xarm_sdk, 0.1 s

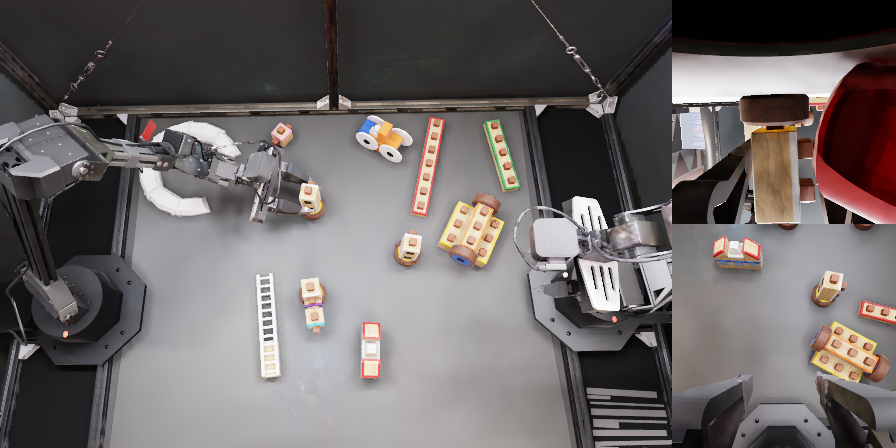R 3 -293 235, 0 43 -90, 100 0 0, 51. L 198 44 46, -23 -93 -30, 97 -25 4, 41. Camera -146 0 925, 31 0 -95, -3 -100 -1
right.set_servo_cartesian([2.5, -293.4, 234.9, 179.8, -25.5, 89.9])
right.set_gripper_position(765)
left.set_servo_cartesian([197.6, 44.3, 46.2, 173.0, 72.6, 69.0])
left.set_gripper_position(626)

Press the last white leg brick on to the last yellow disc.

right.set_servo_cartesian([2.4, -293.6, 234.9, 179.9, -25.5, 89.8])
right.set_gripper_position(778)
left.set_servo_cartesian([192.1, 46.6, 38.0, 172.7, 69.9, 67.8])
left.set_gripper_position(0)
